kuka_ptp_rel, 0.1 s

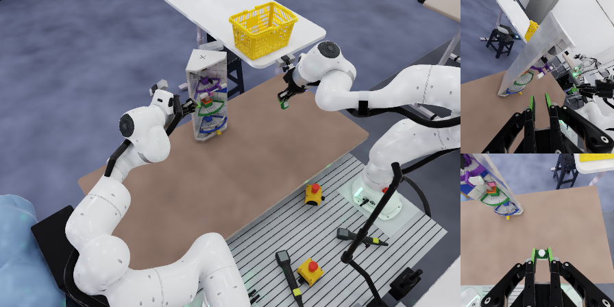R joints 7 -39 23 -144 3 131 30, 403 -201 271, 46 0 -89, -1 -100 0, 30. L joints -105 -64 77 -131 31 156 -16, 552 132 299, 27 -84 -46, -42 -54 73, 30. Camera -274 578 1171, 50 -38 -78, -60 -80 0

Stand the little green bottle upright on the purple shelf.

R: PTP_REL {A1 -0.50, A2 0.71, A3 0.61, A4 0.68, A5 -0.24, A6 0.41, A7 0.38}
R: GRIP(0.0)
L: GRIP(30.2)
